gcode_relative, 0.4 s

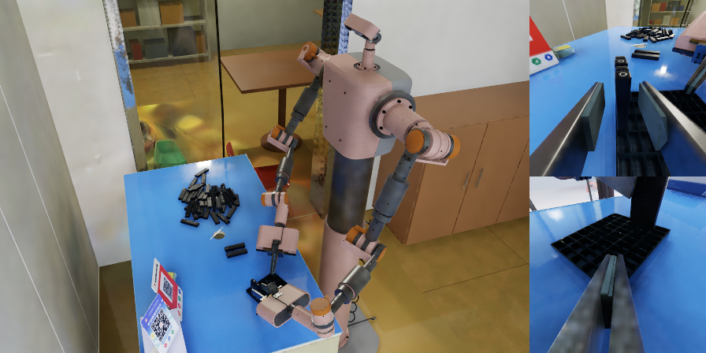R 444 264 26, 46 80 -40, 87 -50 0, 0. L 524 360 60, 34 -89 -30, -94 -35 0, 29. Camera 825 1243 1141, -28 -78 -56, -94 34 0

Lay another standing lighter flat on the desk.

T2 G91 G1 X-0.5 Y-0.4 Z-0.9 A-0.1 B-0.2 C0.0 S0.0
